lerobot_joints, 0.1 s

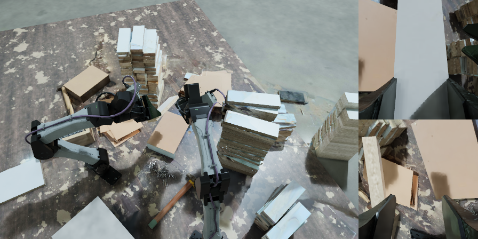R joints 46 120 136 -63 5 65, 356 80 290, 54 43 -73, -18 -79 -59, 49. L joints -35 54 62 -39 -23 -56, 264 171 299, 88 -14 -46, 20 -77 61, 51. Camera -178 -267 1103, 48 33 -81, 58 -82 1
{"right_j1.pos": 45.8, "right_j2.pos": 119.8, "right_j3.pos": 135.8, "right_j4.pos": -62.8, "right_j5.pos": 5.0, "right_j6.pos": 64.9, "right_grip.pos": 56, "left_j1.pos": -35.4, "left_j2.pos": 53.8, "left_j3.pos": 62.3, "left_j4.pos": -38.5, "left_j5.pos": -23.1, "left_j6.pos": -56.3, "left_grip.pos": 58}

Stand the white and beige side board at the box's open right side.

{"right_j1.pos": 46.0, "right_j2.pos": 119.8, "right_j3.pos": 134.4, "right_j4.pos": -61.1, "right_j5.pos": 4.0, "right_j6.pos": 65.2, "right_grip.pos": 57, "left_j1.pos": -36.7, "left_j2.pos": 50.8, "left_j3.pos": 53.6, "left_j4.pos": -25.2, "left_j5.pos": -16.5, "left_j6.pos": -66.2, "left_grip.pos": 10}
